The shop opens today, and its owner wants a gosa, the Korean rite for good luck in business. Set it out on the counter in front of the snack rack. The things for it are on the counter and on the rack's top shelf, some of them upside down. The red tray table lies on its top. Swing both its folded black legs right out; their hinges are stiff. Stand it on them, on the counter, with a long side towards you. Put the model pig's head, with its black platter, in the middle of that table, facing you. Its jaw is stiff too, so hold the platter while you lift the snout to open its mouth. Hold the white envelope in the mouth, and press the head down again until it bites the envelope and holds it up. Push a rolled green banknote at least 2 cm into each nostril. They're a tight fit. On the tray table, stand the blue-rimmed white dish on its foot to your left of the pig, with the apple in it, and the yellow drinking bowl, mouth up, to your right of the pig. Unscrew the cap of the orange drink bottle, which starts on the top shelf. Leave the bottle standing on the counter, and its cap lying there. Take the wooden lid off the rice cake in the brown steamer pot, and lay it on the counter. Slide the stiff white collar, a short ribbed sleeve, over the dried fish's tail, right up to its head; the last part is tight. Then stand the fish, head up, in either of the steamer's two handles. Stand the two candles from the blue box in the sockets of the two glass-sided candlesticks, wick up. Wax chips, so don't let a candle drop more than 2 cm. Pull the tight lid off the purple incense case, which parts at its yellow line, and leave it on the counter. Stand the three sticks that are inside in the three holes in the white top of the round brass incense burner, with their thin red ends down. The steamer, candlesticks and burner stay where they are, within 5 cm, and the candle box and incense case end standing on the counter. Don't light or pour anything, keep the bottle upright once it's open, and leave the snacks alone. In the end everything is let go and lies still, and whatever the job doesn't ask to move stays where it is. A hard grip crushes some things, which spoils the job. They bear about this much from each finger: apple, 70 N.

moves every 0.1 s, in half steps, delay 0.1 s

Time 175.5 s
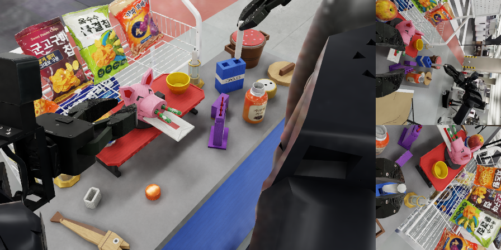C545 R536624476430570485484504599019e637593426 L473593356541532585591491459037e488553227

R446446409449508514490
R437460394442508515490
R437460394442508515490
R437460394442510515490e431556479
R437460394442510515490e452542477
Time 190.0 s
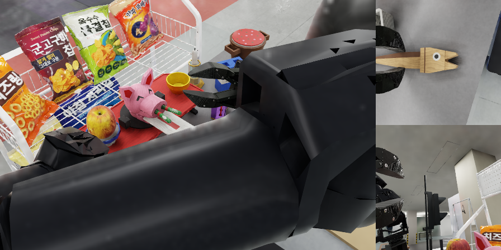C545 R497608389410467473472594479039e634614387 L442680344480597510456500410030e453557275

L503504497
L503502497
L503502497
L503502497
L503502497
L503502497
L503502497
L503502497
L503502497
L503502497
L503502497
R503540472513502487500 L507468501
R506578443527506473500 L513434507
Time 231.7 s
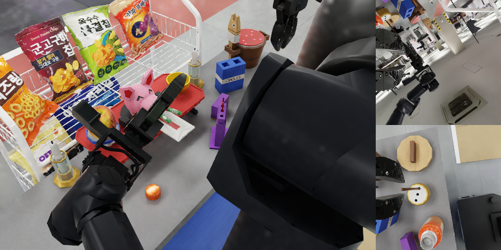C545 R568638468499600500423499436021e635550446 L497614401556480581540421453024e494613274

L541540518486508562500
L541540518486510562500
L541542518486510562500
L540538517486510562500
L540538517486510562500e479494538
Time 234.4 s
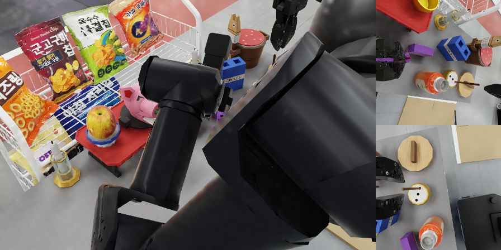C545 R568638468499600500423499436021e636549446 L523648419528570565592500461003e485610302

L500504497
L500504497
L500504497
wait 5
R476472467487506521500 L500498500
R451444433474512542500 L500492500
R451432428472514548500 L500482500
R451436422470512547500 L501472501
R454438422470514547500 L501454507
R451438422470514547500 L500444511e487488521
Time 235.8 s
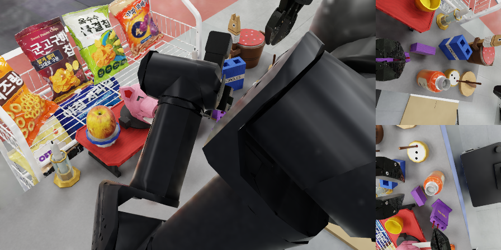C545 R554623450459589479427455449021e646537438 L523647417528572563592499460004e485610303

R452440421469514545500 L499434513e484484527
R451438419467514547500 L496430510
R452438421469514548500e524474465 L499422513
R449438421469514548500e518480470 L499420513
R452442418469514545500 L499420513506498500497
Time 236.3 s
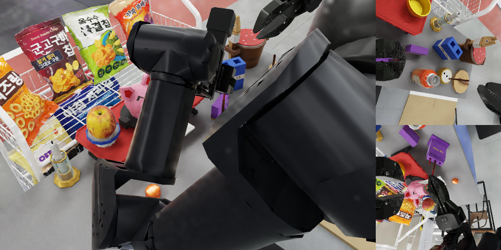C545 R539604430422552466454415476021e654530428 L523633417528572563592499460003e484607310

R452442418467514547500 L491426511
R475468449480508525500 L489422508506498489497
R497498480493502504500 L483418506506494477497e467472496
L470440499507488459497e469490446
L460466494507486448497
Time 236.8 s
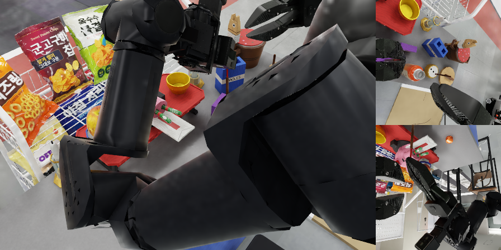C545 R531595418410525465475403494021e656530426 L523615417536566566592488462003e476600313

L456488487506484443497
L465488487507486442497e504518405
L460492486506484443497e512516415
L459494484504486442497
L463492486506486441497
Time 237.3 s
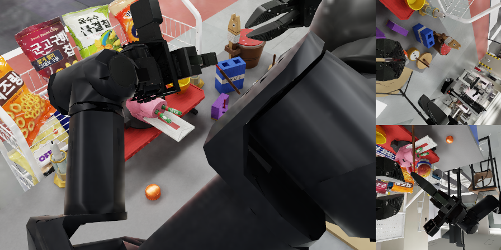C545 R531595418409525466475403494021e656530425 L514611414556538574577444470003e477604291

L460492489504484442497
L462490487504486442497
L459488487506486441497
L459490487506486441497
L460490489506486441497
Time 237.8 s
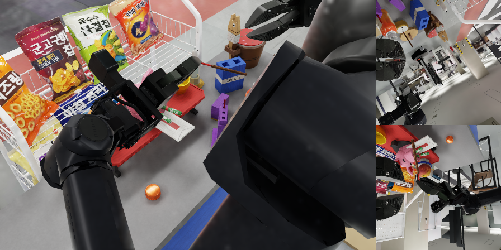C545 R531595418409525466475403494021e656530425 L505608410559502581541413473004e485610280

L460490489506484441497
L460490489506484441497
L462490487506486441497
L459490487506486441497
L473494493503490466497e538516502
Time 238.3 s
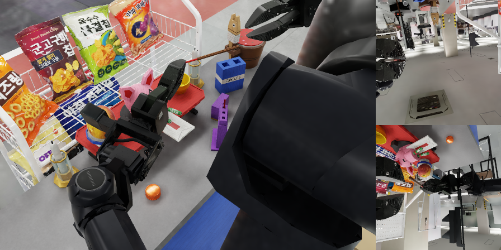C545 R531595418409525466475403494021e656530425 L496606406541470586493405471004e496615277

L489500500500496492497e520510506
L492492503
L493494504
L494494503
L494494503
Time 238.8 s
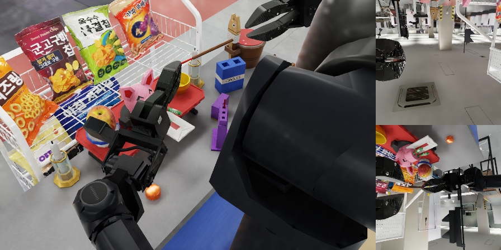C545 R531595418409525466475403494021e656530425 L494606405536467587484406471004e500617277

L496494501
L496496501
hold
hold
hold
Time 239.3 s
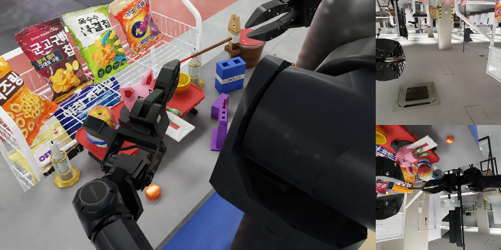C545 R531595418409525466475403494021e656531426 L494606406536466587485406470004e500617277

hold
R483504494
R465510487497500497500
R456510479
R456508479497500497500
R469506483
R480502486
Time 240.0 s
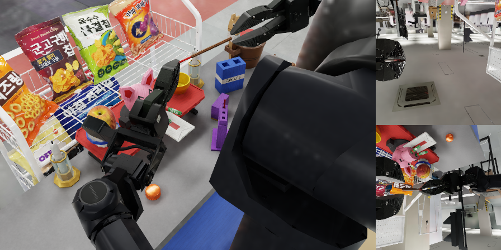C545 R523598415410527466473404496021e653535431 L494606406536466587485406470004e500617277

R490502496499500501478
R496500496499500501478
R499502499500500500486
R500502500500500500495
R500502500500500500495
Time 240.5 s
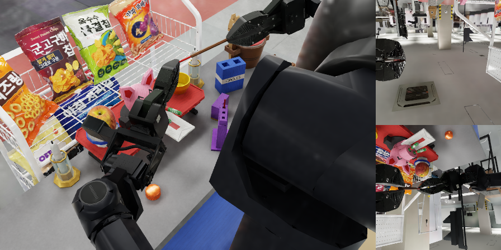C545 R521598414410526466474404496006e652536432 L493605406536466587485406470004e500617277

R500502500500500500495
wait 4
L501500499500500500522
L501500499500500500522
L500500500500500500518
L500500500500500500508
hold
hold
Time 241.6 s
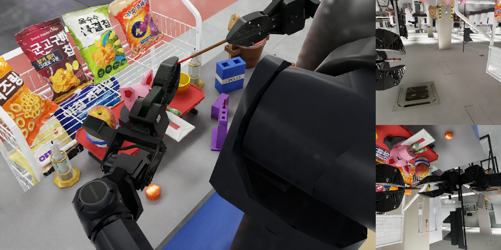C545 R521598414410526466474404496006e652536432 L493605406536466587485406470024e500617277

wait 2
L492510477
L482518456
R524522533516488479495 L476526448
R549546564531478460495 L476524448
R549542592540478460495 L486516469
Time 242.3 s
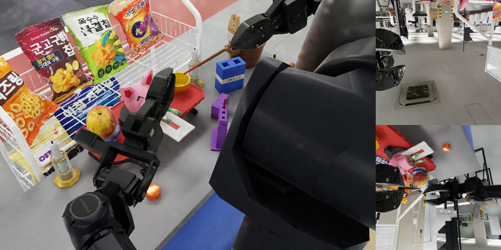C545 R525603417416539462463408487006e651536433 L490608397536466587485406469024e499615272

R551544588540476460495 L496508490
R549544586538476459495
R549544586538476459495
R548542585537476460495
R549544584537476458495
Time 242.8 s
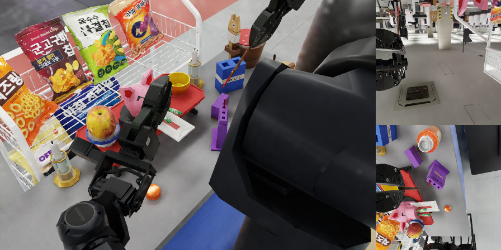C545 R541617438450580468439441448006e644541440 L489610395536466587485406470024e499614270

R549544581537476458495
R548544579535476459495
R545546576533476462495
R542546571531476463495
R528548545521486476495
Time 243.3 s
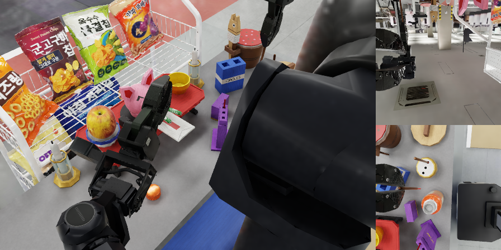C545 R555631460492599493440489421006e630553449 L489610395536466587485406470024e499614270

R510548518507494490495
R506528506e494520500
R504510499
hold
hold
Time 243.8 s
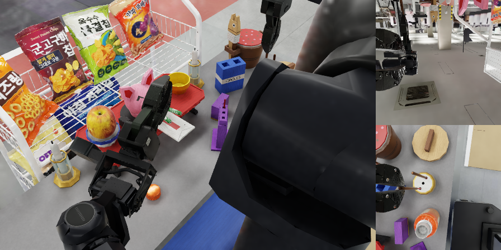C545 R558638464500600499443499418006e625558450 L489610395536466587485406470024e499614270

hold
hold
R500498500503500503495
R500500500504500504495
hold
R499502499
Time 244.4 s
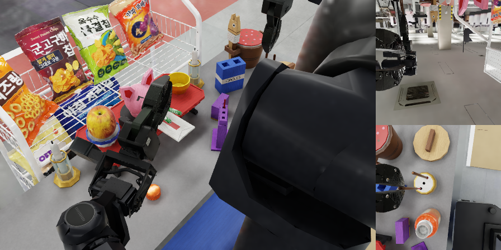C545 R558638464498600501443500418006e626558450 L489610395536466587485406470024e499614270

hold
hold
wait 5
R501500501
R501502501
hold
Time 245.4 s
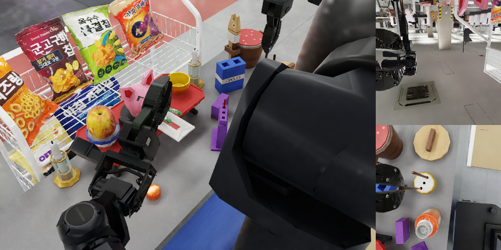C545 R558639464498600501443500418006e626558450 L489610395536466587485406470024e499614270

R503502500
R501504501
R500506500
R500510500
R499512499
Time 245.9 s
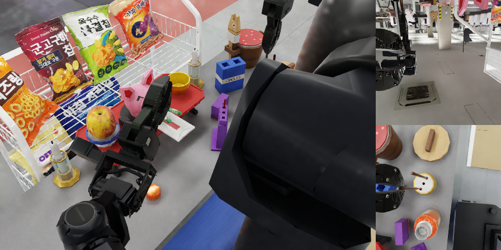C545 R558640464498600501443500418006e627558450 L489610395536466587485406470024e499614270

R499512499
R500510500
R500506500
hold
hold
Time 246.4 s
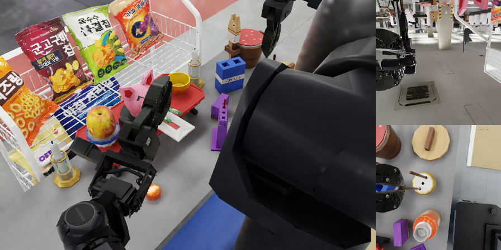C545 R558642464498600501443500418006e627558450 L489610395536466587485406470024e499614270

hold
R499516499
R500530500
R501526499
R500514500
R500506500501502499517
R500502500501502499517
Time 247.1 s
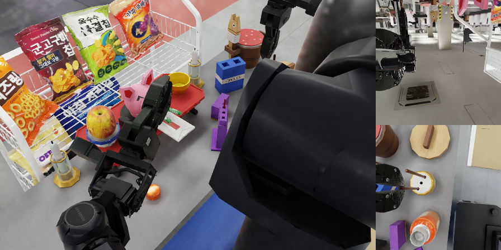C545 R558646464498600502443500418007e626560450 L489610395536466587485406470024e499614270

R500502497500500500514
R501502496499500501506
hold
hold
hold
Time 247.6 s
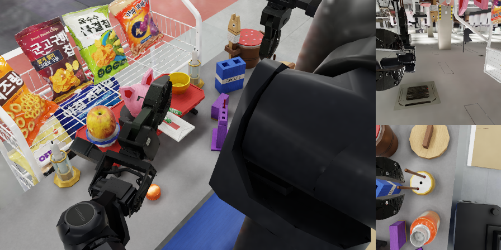C545 R558647464498600502443500418021e626559450 L489610395536466587485406470024e499614270

hold
hold
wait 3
R500464500 L517514511494502525500
R500430500 L535530521489506551500
R497450503 L535528524489506559500
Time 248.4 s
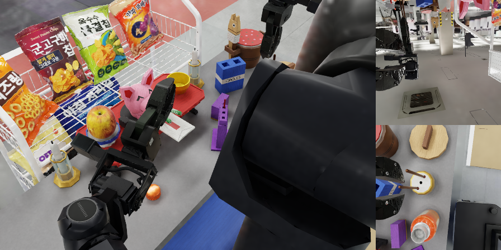C545 R559642464498600501442500418021e627559450 L492613396541474588496404473024e498614270

R497486503 L535528524487506561500
L538528524487506561500
L538526524490508561500
L541528524489508559500
L540528526489506559500
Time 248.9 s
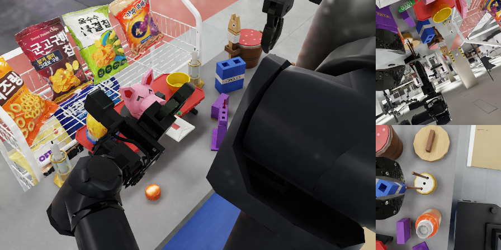C545 R558638464498600502442500418021e627557450 L502623402550512586548414484024e493612271

L541526524489508559500
L541528524489508559500
L541524527490508561500e494510551
L544524527489510559500e498512566
L544520530490510558500
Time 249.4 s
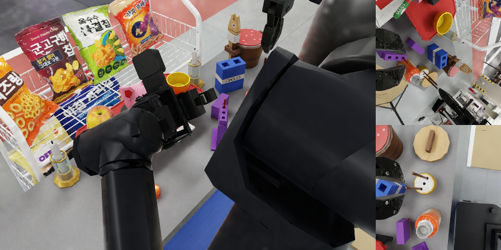C545 R558638464498600502442500418021e627557450 L512633408538549579586451490024e490612279

L544522530489508559500
L547522530489508559500
L548520531490510558500e508500599
L531508520496508533500e497494557
L516500507499506507500
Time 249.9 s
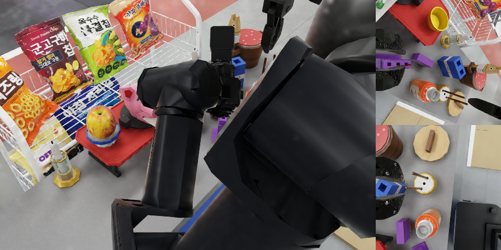C545 R558638464498600502442500418021e627557450 L522640414511570570599498487024e492615300

L493500501
L494498503
L494498503
L496498501
hold
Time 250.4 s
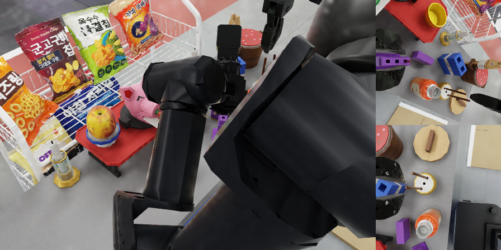C545 R558638464498600502442500418021e627557450 L522640414510571570599500486024e492614302

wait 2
L503514508
L507528516500496500500
L510540524
L513542533e475484514
L508530525e467480513
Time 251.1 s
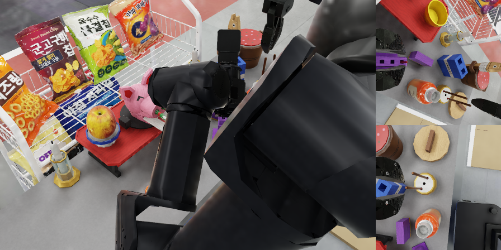C545 R558638464498600502442500418021e627557450 L523645419509570570599499488024e492614303

L500522511
L501510504501502501476
L501504501500502500476
L500502497499500501484
hold
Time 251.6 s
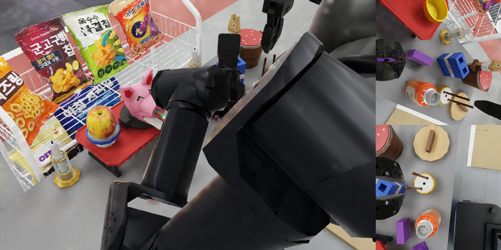C545 R558638464498600502442500418021e627557450 L524649422509571570599500487003e488612304

hold
hold
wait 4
R486478472477512503500 L501494501
R472454446458524506500 L500490500
R468448448453530507500 L501480501
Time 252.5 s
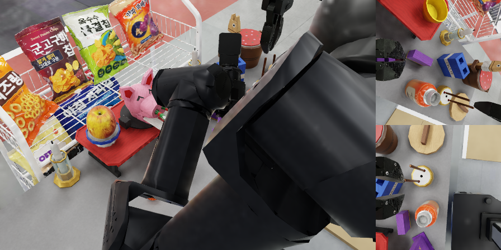C545 R556634459496599489438489422021e626557450 L524649422509571570599500487003e488612305

R469450446450530507500 L499474501
R470450445450530507500 L500462503e480484514
R469450446452530506500 L500456503e472478517
R472450446450530504500 L496450504
R473452442450530504500 L496446504
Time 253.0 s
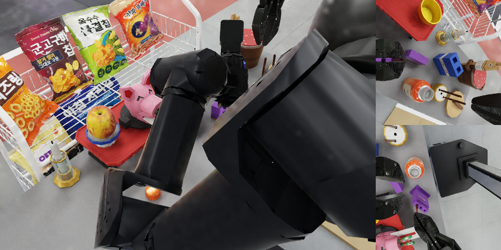C545 R547619443480583448423454455021e626558450 L524641421509571570599500487003e486609309

R473454442450530504500 L497434506
R473452439449528506500 L497432506e466466528
R475452438449528506500 L497434506e452454525
R473452436450528504500 L492442503
R473452436450528504500 L489434494508502494497
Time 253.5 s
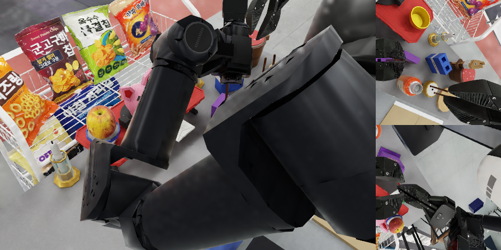C545 R537604427457550425421438504021e632556448 L525625421509571570599500487003e481604313

R475452435449528506500 L487424487518502487497e465484459
R475452435448528504500 L475440469533498476497e483520384
R473452433448526504500 L472464458541500470497
R489476458470514501500 L476492462524498479497
R504498482493502499500 L480494458526500477497
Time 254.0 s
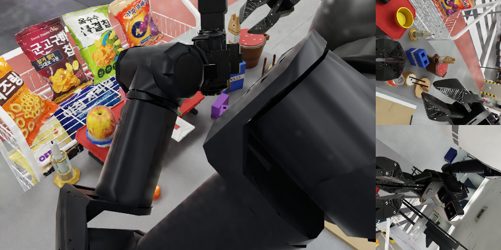C545 R529590413436512424432446549021e638552444 L521610416522550584598486483003e478605292

L479478453543502466497
L468494436543500463497
L475502435540502463497
L472504438540500463497
L472502441540500460497e584510442
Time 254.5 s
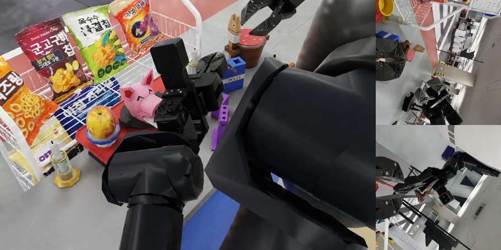C545 R530590411435511424432446550021e639551444 L515601404533503594589467470003e490604257

L472500443540502460497e586524473
L466492446543500461497
L468490448544500462497
L469490449544500462497
L470486450544500462497
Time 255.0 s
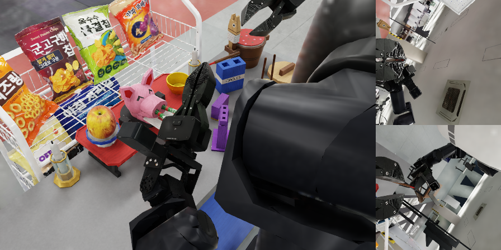C545 R530590411435511425432447550021e639551444 L508596389528453584574455450003e509609253

L470484450544502462497
L482494473526500477497
L494504497504498493497e518508510
hold
hold
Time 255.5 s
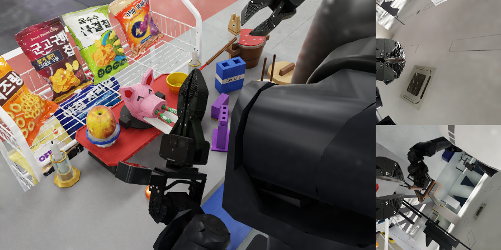C545 R530590411435511425432447550021e639551444 L503594381516430570564454439003e519615259

hold
hold
R486502483500500497500
R473506467
R469500458500498497500
R468500459
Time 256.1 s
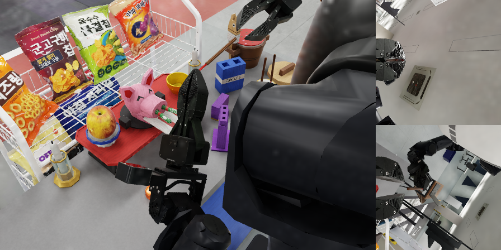C545 R526591408435513425431448551021e638552444 L503594381516430570564454439003e519615258

R475496469
R486498480
R493498490500500500478
R497498497500500500478
R499498499500500500486
